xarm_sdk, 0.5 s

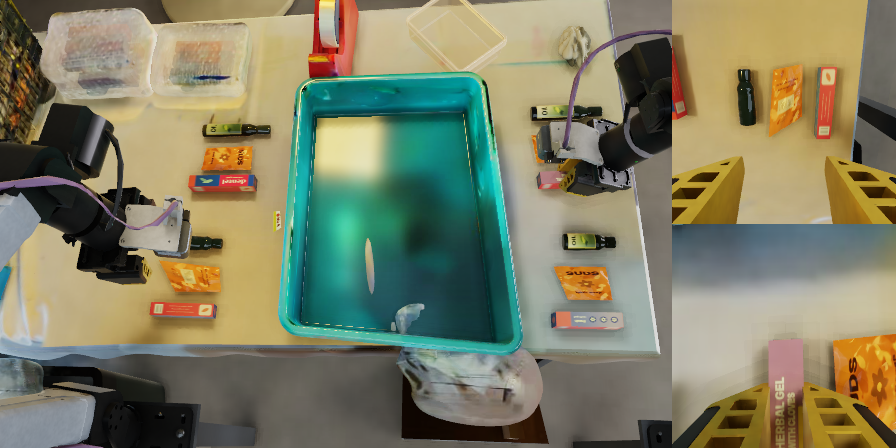R 377 -230 20, -2 50 -87, 100 1 -2, 14. L 226 344 135, -1 -16 -99, -100 1 1, 48. Camera -1 0 846, 34 12 -93, 4 -99 -12
right.set_servo_cartesian([376.8, -229.8, 20.5, -178.9, -29.9, 89.9])
right.set_gripper_position(127)
left.set_servo_cartesian([225.9, 344.0, 135.1, 179.4, -9.4, -90.4])
left.set_gripper_position(441)

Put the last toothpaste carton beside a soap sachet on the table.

right.set_servo_cartesian([377.2, -229.8, 53.9, -179.2, -29.6, 90.0])
right.set_gripper_position(248)
left.set_gripper_position(455)
